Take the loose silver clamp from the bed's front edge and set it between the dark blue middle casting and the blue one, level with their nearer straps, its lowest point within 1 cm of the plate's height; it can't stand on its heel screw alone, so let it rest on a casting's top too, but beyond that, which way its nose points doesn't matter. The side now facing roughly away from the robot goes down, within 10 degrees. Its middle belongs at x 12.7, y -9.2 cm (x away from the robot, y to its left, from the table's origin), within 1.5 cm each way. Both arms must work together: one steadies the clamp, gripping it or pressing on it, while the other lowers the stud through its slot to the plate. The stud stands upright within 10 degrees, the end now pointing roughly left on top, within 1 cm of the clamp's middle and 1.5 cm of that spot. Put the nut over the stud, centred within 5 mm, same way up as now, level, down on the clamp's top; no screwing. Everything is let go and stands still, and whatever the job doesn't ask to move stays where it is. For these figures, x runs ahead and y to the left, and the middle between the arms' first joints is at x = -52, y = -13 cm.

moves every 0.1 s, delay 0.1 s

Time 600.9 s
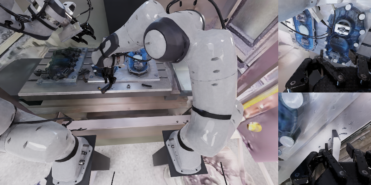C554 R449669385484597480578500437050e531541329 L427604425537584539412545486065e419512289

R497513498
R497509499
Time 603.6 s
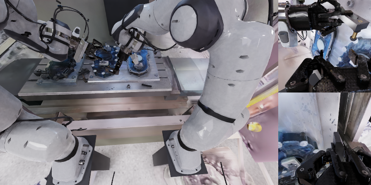C554 R463644398448581473498468405021e549529327 L448624415572562531445579472065e421515299

R516486525489524504490 L511510493498499492500
R514486522491521503490 L508509495498500494500
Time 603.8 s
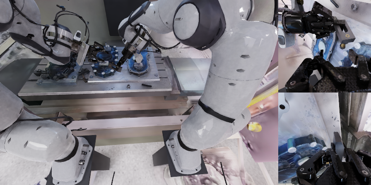C554 R467642404441578477481459411021e551528328 L450626413576557531451582470065e421516301

R508489514494514502490 L505506497499500497500
R505492508497508502490 L504503498500500498500
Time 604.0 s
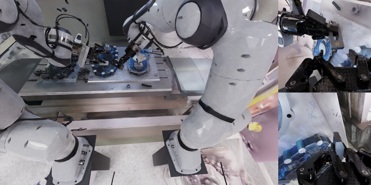C554 R470640408437575481470454416021e553528328 L452628412578555530454583469065e422516302

R501496502498503501490 L501502498
R500496501
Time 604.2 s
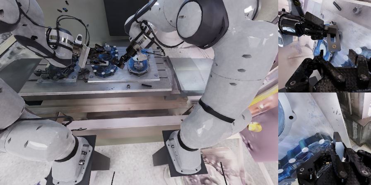C554 R471640409436574482467452419021e553527328 L452628412579554530454584469065e422517303

R499496501
R499496500
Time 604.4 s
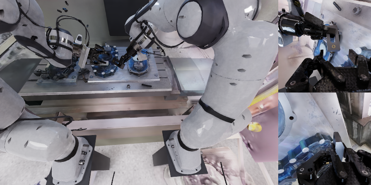C554 R471639409436574482467452419021e553527328 L452628412579554530455584469065e422517303

R500497500
R500497500
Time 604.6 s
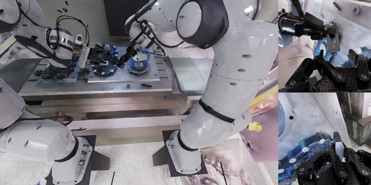C554 R471639409435574482467452419021e553527328 L452628412579554530455584469065e422517303

R500498500
hold
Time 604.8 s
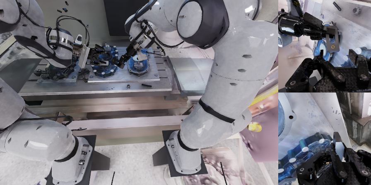C554 R471639409435574482467451419021e553527328 L452628412579554530455584469065e422517303

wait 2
L510506504499499500500
L517510507
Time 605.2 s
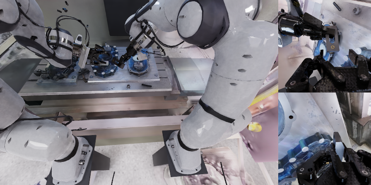C554 R471639409435574482467451419021e553527328 L453628412579554530455584469065e422517303

L516511508
L511508508500500499500
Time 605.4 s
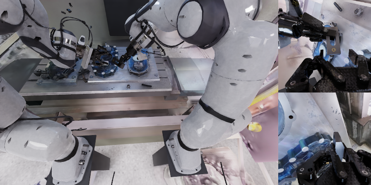C554 R471639409435574482467451419021e553527328 L457631413579554530455583468065e423517304

L508506506
L511507505
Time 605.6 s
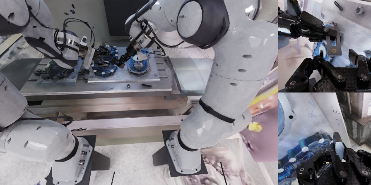C554 R471639409435574482467451419021e553527328 L459632414579554530455583468065e424518306

L509507505500499500500
L507504505
